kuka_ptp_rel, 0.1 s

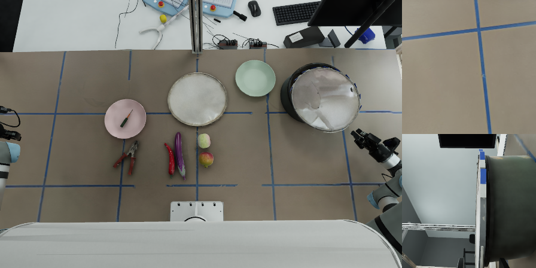R joints 57 -108 65 -108 -90 -56, 446 -786 139, 72 69 1, 2 0 -100, 46. L joints -90 -79 -103 -86 -134 7, 412 831 229, -1 3 -100, -12 -99 -3, 46. Camera 125 -32 1363, 25 1 -97, -1 -100 -1

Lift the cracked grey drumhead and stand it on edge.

R: PTP_REL {A1 -0.22, A2 0.21, A3 0.31, A4 -0.51, A5 0.31, A6 -0.09}
R: GRIP(45.4)
L: GRIP(45.3)
